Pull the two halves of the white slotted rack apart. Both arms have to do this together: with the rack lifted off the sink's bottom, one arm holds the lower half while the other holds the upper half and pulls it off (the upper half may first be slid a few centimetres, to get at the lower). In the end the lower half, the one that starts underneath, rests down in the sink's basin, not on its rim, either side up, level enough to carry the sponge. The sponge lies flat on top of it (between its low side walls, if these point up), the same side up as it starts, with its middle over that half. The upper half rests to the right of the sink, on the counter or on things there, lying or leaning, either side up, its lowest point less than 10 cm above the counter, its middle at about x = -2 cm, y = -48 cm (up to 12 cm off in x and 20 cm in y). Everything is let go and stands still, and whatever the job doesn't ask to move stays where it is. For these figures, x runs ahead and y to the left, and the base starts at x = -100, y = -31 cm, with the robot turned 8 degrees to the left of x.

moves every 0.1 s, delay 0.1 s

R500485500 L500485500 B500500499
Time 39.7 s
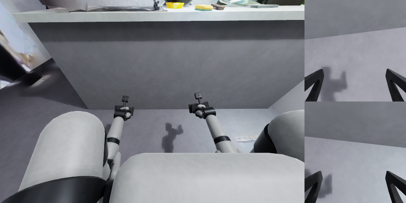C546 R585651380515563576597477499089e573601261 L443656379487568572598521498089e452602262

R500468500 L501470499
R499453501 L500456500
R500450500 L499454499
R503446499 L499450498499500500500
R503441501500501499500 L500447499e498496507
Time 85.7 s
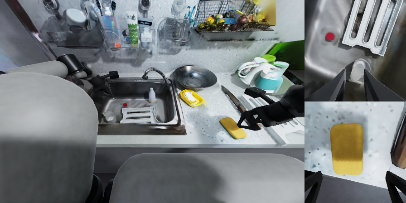C546 R598592307495597524597499524089e610504227 L441599359532594512538499408026e414529267

R493498501501499501500 L496483495502495498500
R493498501 L496485497502496498500
R495498501 L497490499501497499500
R497498501 L498492499501498499500
R498499501 L500491499
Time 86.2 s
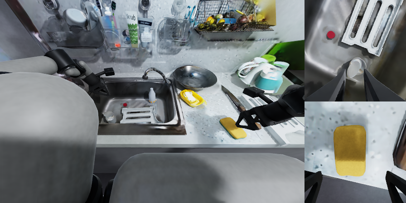C546 R597592307494597524597500525089e610504227 L440595357534593515544499410026e413524263

R498499501 L499489499502498499500
R498499500 L499489499502498498500
R498499500 L498490498501498498500
R499499500 L498493499
L501495501
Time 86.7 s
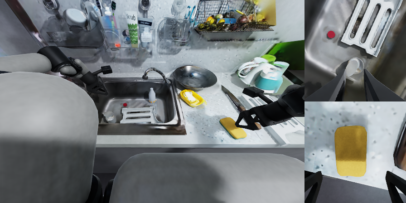C546 R597592308494597525597500525089e610504227 L439591355535592517547498412026e413521261

L502496502
L502496502
L502497502
L502497502
L501498501
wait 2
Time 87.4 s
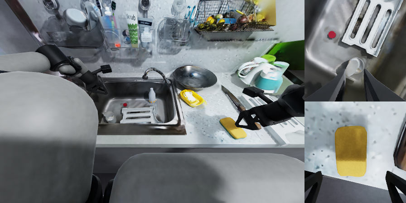C546 R596592308494597525597500525089e610504227 L439591355535592518547499412026e413521261

hold
R496510504
R493521507
R493528506
R498528505
R501525506
R501524504
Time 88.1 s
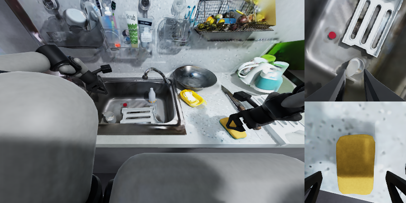C546 R593601311493596526597500526089e612504235 L439591355535592518547499412026e413521261

R502518503
R503514502
R504507502500500499495
R504504500500500499495
R504501500500501499492
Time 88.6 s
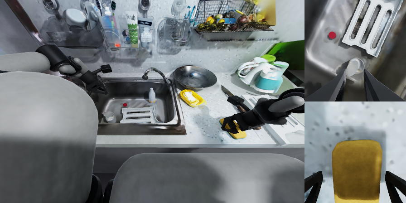C546 R592608313493596526597501526084e612506241 L439591355535592518547499412026e413521261

R504501500500501499492
R503501499500501499492
R503501499500500500492
R502501499500500500492
R502500500500500500492
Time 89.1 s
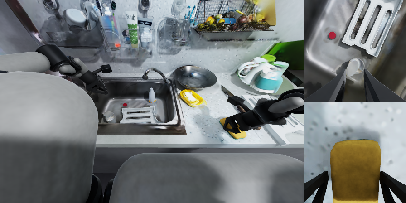C546 R593608313493596526597500526070e613506241 L439591355535592518547499412026e413521261

R502500500500501500492
R502499500500500500492
R500499500500500500492
R500500500500500500492
R500500500500500500492
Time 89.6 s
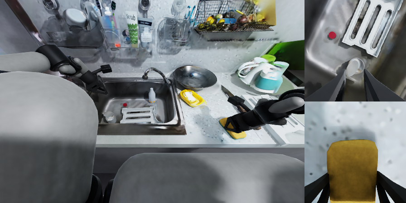C546 R593608313493596526597500526060e613506241 L439591355535592518547499412026e413521261

R500499500500500500495
R500499500500500500506
hold
hold
hold
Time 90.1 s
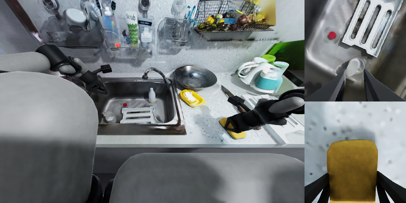C546 R593608313493596526597500526060e612505241 L439591355535592518547499412026e413521261

hold
R499493500
R499487500
R497477500
R491468502
R491468503
R494473502
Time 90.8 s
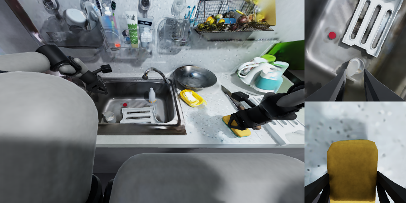C546 R593599312494597526597499525060e612504237 L439591355535592518547499412026e413521261

R495485501
R495493501
R496497500
R496497500
R496497500
R496497500
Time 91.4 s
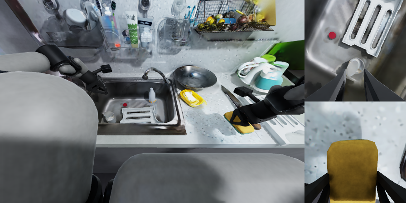C546 R593596312494596526597499525060e611504234 L439591355535592518547499412026e413521261

R497498500
R498499500
hold
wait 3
R485499502500494500500
R470499503500487500500
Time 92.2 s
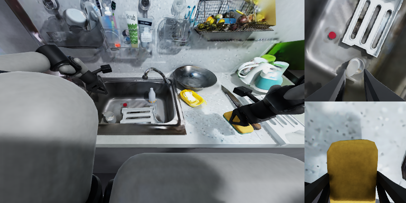C546 R590595312493596526596500527060e611503235 L439591355535592518547499412026e413521261

R469499503500487500500
R471499502500486499500
R468500503500484499500
R472500502500487500500
R472500502500487499500
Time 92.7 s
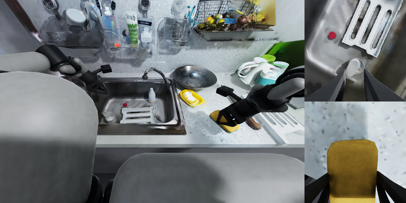C546 R575595313487596523588501548060e611503241 L439591355535592518547499412026e413521261

R469500503500485499500
R470500502500486500500
R471501501500487500500
R468501502500486499500
R468501502500486500500
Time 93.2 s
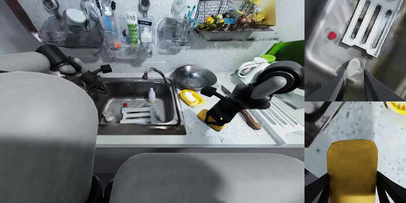C546 R559594315482596520574499567060e609502251 L439591356535592518547499412026e413521261

R468502501499486500500
R467502503499486500500
R466501503500486500500
R468502503500488499500
R467502505500489499500
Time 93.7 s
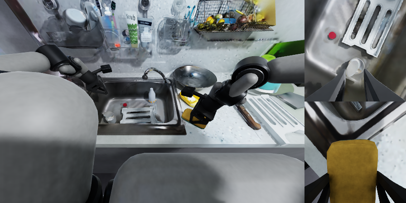C546 R543594315477596515556500583060e605502264 L439591355535592518547499412026e413521261

R464502507500488499500
R479503504499493499500
R480505508499495500500
R476506515500495500500
R468506519500493500500e475504533
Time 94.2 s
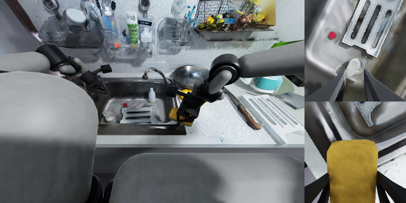C546 R529594320476596513544499590060e598503276 L439591356535592518547499412026e413521261

R479505510499495500500e482501520
R482506514500496500500
R478507522500496500500
R471508527500494500500
R482508514500496499500
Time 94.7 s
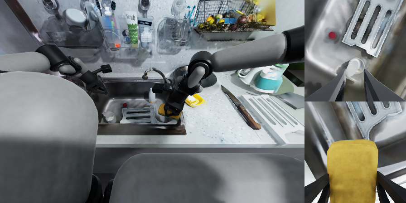C546 R518596328475596510538500593060e590505287 L439591355535592518547499412026e413521261

R485509515500497499500
R482511522500496499500
R476512529500495500500
R483509515499497500500
R484511515500497500500
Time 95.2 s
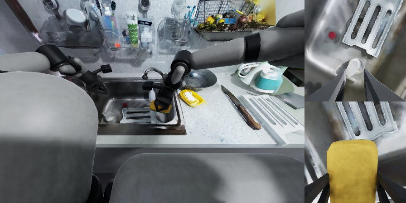C546 R508600338474596509531500595060e580511296 L439591355535592518547499412026e413521261

R482513521500496499500
R477515527500496499500
R483510515e485516512
R483515510500498500500e486519511
R480522512500497500500
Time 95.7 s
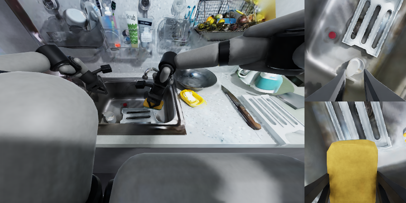C546 R499605348474596508526499596060e569518303 L439591355535592518547499412026e413521261

R477525514500497500500
R476527509500497500500
R478531507499497500500
R479534506499497500500
R487523503
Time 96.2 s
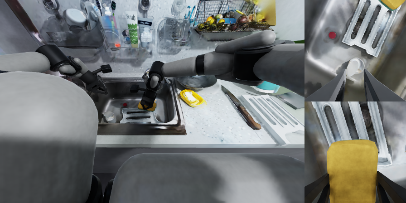C546 R489619354475596506522499597060e559528307 L439591355535592518547499412026e413521261

R488523501
R487529504500498500500
R485537504
R489525499
R489523499
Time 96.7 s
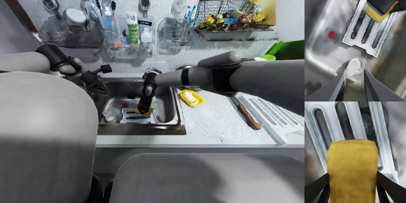C546 R484632355474597505521501598060e551537308 L439591355535592518547499412026e413521261

R491525503501498500500
R492528502
R494519498
R495515499
R498515500
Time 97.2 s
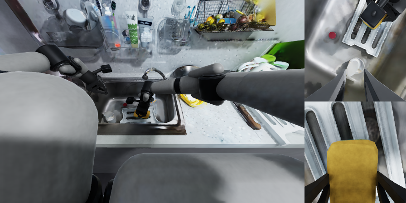C546 R480641356474596506520500598060e546544307 L439591355535592518547499412026e413521261

R500515500e497513499
R500509499
R500507499
R502508500
R502509501
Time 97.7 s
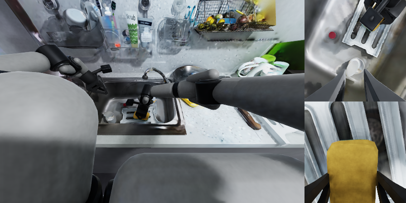C546 R480645356474596506519499598060e544548307 L439591355535592518547499412026e413521261

R501508500
R499508500
R499508500
R500506499
R500503499
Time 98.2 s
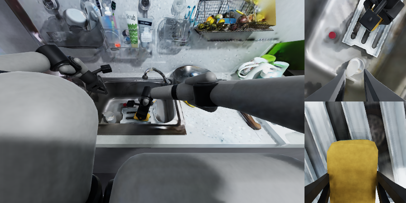C546 R480648356474596505520500598060e543549306 L439591355535592518547499412026e413521261

hold
hold
hold
R500501500500499499527
R501501501500499499527
R500501500500500500517
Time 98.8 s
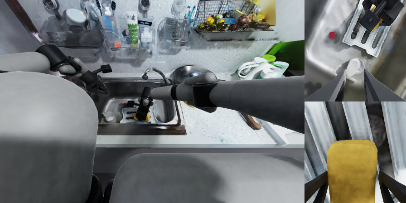C546 R480648356475597505519500598077e543550306 L439591355535592518547499412026e413521261

hold
hold
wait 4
R501491500
R501484500
R500472501
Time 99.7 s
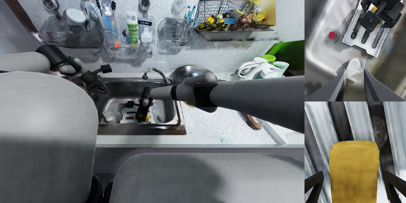C546 R480646355474596505518500598086e544548306 L439591355535592518547499412026e413521261

R501464502
R506458500
R513455497501502500500
R525453493501505499500
R534451491501506499500
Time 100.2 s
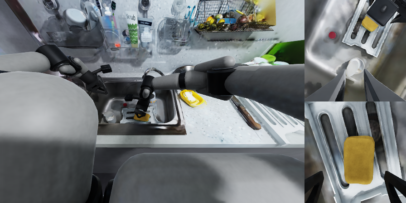C546 R482630352474596505520500598086e553538308 L439591355535592518547499412026e413521261

R539451488501507499500e549474494
R540452487501507499500e548476491
R541455485500507499500
R541455485500507499500
R536458488501506500500
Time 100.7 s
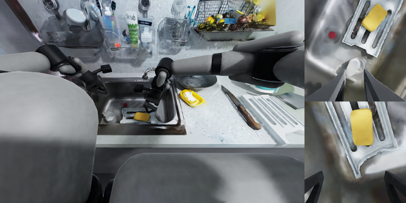C546 R502605343475597507531501595086e575524303 L439591355535592518547499412026e413521261

R531463490501505500500
R518479494501503499500
R506490499
R499496499
R498498497
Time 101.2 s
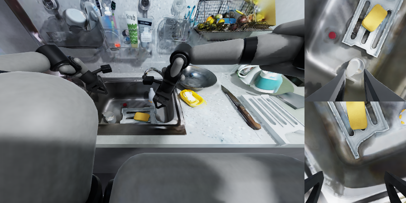C546 R510596341477597511536499593086e584516298 L439591355535592518547499412026e413521261

R498498497e501503501
R499498498
hold
hold
hold
